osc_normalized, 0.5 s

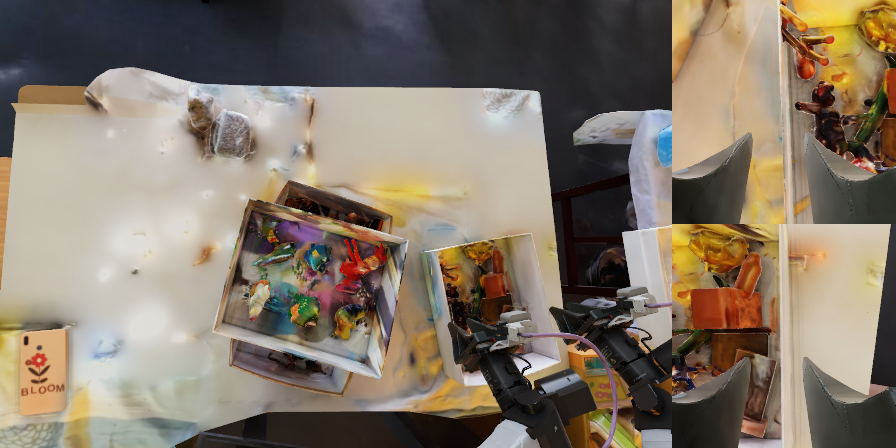R 428 -311 143, 69 34 -65, 37 -92 -9, 39. L 355 -102 137, 74 32 -60, 33 -94 -9, 39. Camera 385 284 863, 15 -14 -98, 20 -97 17

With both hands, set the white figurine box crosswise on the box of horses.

[-0.001, -0.010, -0.077, -0.003, -0.007, -0.005, 0.11, -0.003, 0.001, -0.103, -0.008, 0.001, -0.001, 0.11]
